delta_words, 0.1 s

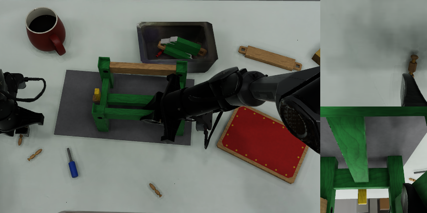R -26 868 360, -68 73 7, -9 1 -100, 14. L -315 918 345, 2 100 -1, 100 -2 -3, 27. Camera 955, 0 92 40, 100 0 0

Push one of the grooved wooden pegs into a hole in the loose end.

R right 5 down 6 near 2 tipnear 1 close 14 L left 5 down 8 near 4 cw 3 tipleft 1 open 1
